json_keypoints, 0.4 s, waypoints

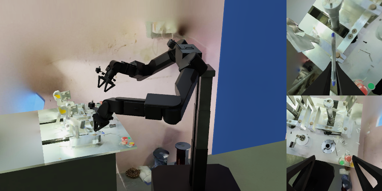R 637 -96 154, 50 28 -82, 47 -88 -1, 99. L 635 377 92, 45 -17 -87, -56 -82 -13, 10. Base. Camera 464 1854 812, -4 -94 -34, -100 5 0
{"right": {"points": [576.5, -129.2, 252.4, 608.9, -43.3, 154.8, 665.0, -148.7, 153.6]}, "left": {"points": [580.7, 398.0, 196.8, 626.5, 364.7, 89.9, 643.5, 389.4, 93.8]}, "base": [0.0, 0.0, 0.000]}

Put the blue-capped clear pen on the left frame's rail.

{"right": {"points": [576.8, -129.3, 252.4, 609.2, -43.3, 154.8, 665.2, -148.7, 153.6]}, "left": {"points": [580.8, 396.7, 194.1, 629.2, 367.9, 87.7, 640.4, 384.2, 90.2]}}
